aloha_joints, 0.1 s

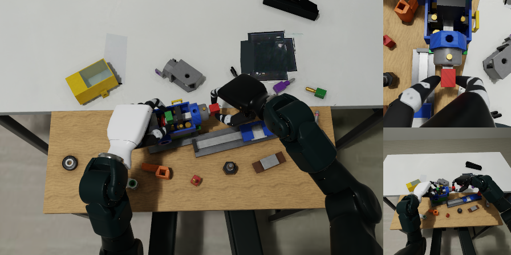R joints -52 -22 28 7 -39 15 50, 499 -11 118, -7 50 -86, 96 27 8, 17, tips 7 77 187, 23 116 185, 7 87 132, -14 98 127, -34 112 121. L joints -32 -3 7 -30 75 10 -66, 464 99 158, 36 -72 -60, 93 27 23, 28, tips 11 101 183, 1 136 195, 15 94 146, 37 102 140, 57 114 131. Camera 180 39 1017, 29 0 -96, 1 -100 0
[-0.552, -0.058, 0.125, -0.531, 1.305, 0.175, -1.160, 0.28, 0.011, 0.101, 0.183, 0.001, 0.136, 0.195, 0.015, 0.094, 0.146, 0.037, 0.102, 0.140, 0.057, 0.114, 0.131, -0.914, -0.385, 0.497, 0.121, -0.685, 0.256, 0.867, 0.17, 0.007, 0.077, 0.187, 0.023, 0.116, 0.185, 0.007, 0.087, 0.132, -0.014, 0.098, 0.127, -0.034, 0.112, 0.121]

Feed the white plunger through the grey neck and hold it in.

[-0.556, -0.045, 0.140, -0.558, 1.286, 0.179, -1.176, 0.35, 0.011, 0.102, 0.183, 0.001, 0.136, 0.195, 0.015, 0.094, 0.146, 0.037, 0.102, 0.140, 0.057, 0.114, 0.131, -0.910, -0.397, 0.491, 0.125, -0.675, 0.243, 0.863, 0.00, 0.007, 0.076, 0.187, 0.023, 0.116, 0.184, 0.007, 0.087, 0.132, -0.014, 0.098, 0.127, -0.034, 0.112, 0.121]
